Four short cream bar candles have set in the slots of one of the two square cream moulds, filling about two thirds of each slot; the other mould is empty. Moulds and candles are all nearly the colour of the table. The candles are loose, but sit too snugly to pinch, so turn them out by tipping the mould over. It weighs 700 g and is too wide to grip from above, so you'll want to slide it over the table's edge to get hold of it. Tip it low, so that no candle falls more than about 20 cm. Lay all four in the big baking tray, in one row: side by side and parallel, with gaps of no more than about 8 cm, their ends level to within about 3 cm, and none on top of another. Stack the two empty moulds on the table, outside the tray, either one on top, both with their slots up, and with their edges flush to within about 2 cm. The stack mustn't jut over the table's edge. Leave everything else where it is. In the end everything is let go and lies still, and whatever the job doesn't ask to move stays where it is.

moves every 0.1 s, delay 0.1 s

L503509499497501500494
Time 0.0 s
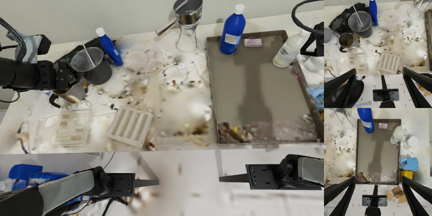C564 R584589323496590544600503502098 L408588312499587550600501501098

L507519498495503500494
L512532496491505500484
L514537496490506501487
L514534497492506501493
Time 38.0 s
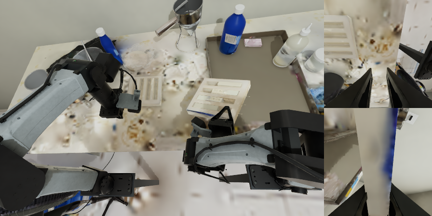C564 R538630305541518589471410532024 L432633310501600500503500400031

R520474521498503485490 L499498500
R516476519499501487490
R521476520497502485490
R524477520496502483490
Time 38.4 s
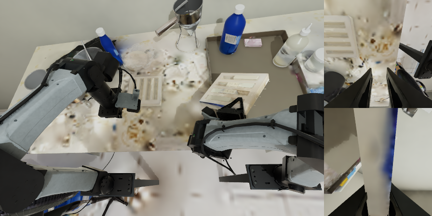C564 R547626310553519582464417543024 L432632310501600501503501400031

R516480518498499486490
R519483517497500484490
R520485518495500483490
R525487518493501481490
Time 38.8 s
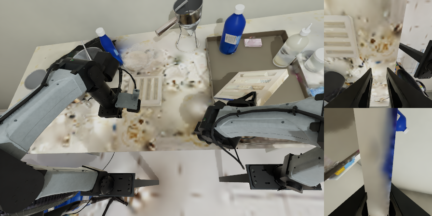C564 R558624312564520574458428556024 L432632310501600501503501400031

R529489518492501480490
R528491517491500479490
R525493518491499479490
R518494520491497480490
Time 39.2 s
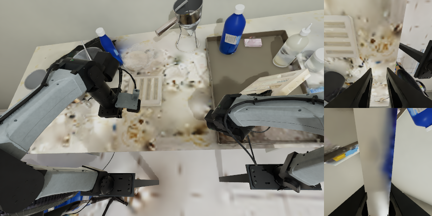C564 R572626313576521561455448573024 L432632310501600501503501400031

R513494522491495480490
R505494523492493480490
R499494523493492480490
R494496523493491480490
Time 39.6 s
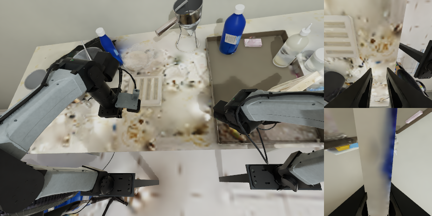C564 R578629313580524554453469583024 L432632310501600501503501400031

R491499522492490479490
R491501521491490478490
R491501520491490479490
R490501521490491479490
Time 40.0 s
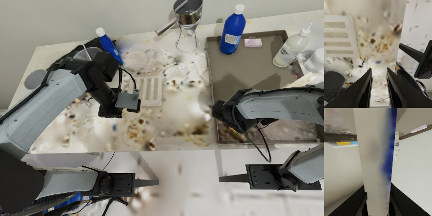C564 R578634315582522553448490585024 L432632310501600501503501400031

R489500522490491480490
R486499526489490480490
R485496528488490480490
R482495532486490479490
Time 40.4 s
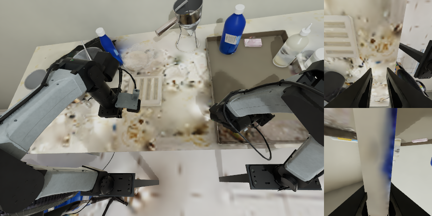C564 R576638317583520552446509584024 L432632310501600501503501400031

R481497533485491479490
R481498534485492480490
R482500534485492481490
R482501533484492481490
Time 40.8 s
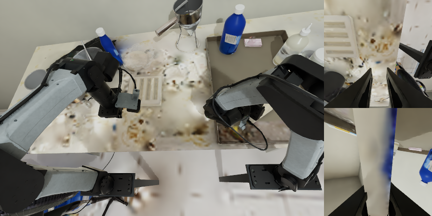C564 R571639323585517550447531579024 L432632310501600501503501400031

R482502533484492482490
R482504532484492482490
R483504531484492483490
R487502526488491485490
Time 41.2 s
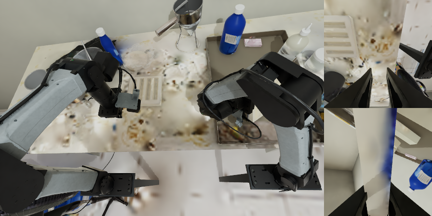C564 R567642329587515548452551572024 L432632310501600501503501400031

R488502524490491487490
R489502522491491488490
R488502522490492487490
R489502522490492488490
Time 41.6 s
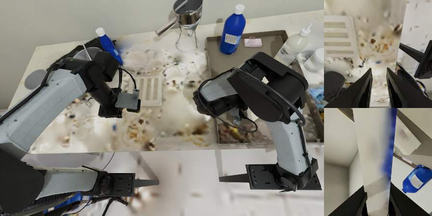C564 R565644332587513547455560566024 L432632310501600501503501400031

R490500519492492489490
R491500518493492490490
R491501519492492489490
R490501519491492489490
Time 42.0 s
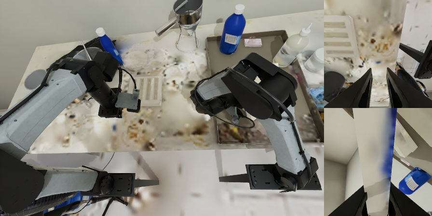C564 R563645334588512546458565563024 L432632310501600501503501400031

R492500518492492490490
R493498515494492491490
R494497514495492492490
R494497513495492492490
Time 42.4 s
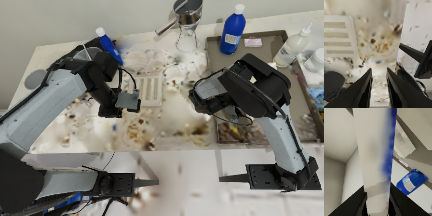C564 R563646335588512546459568561024 L432632310501600501503501400031

R495497513496492493490
R495497513496492493490
R495496512496492493490
R496496510497493494490
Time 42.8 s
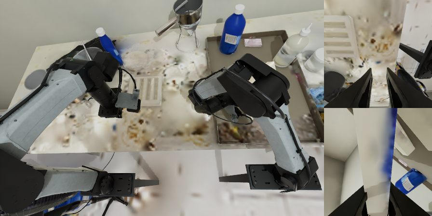C564 R562646337587510549459569559024 L432632310501600501503501400031

R497496507497495495490
R499497504498497496490
R500497501498499498490
R501498499
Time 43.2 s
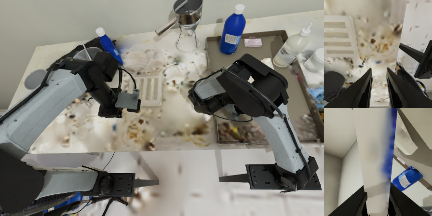C564 R561646339585507553458571557024 L432632310501600501503501400031

R501498498
R501498498
R501498498
R501498498
R501498498
R501498498
R501498498
R501498498
R504489494501501501490
R507480491503500502490
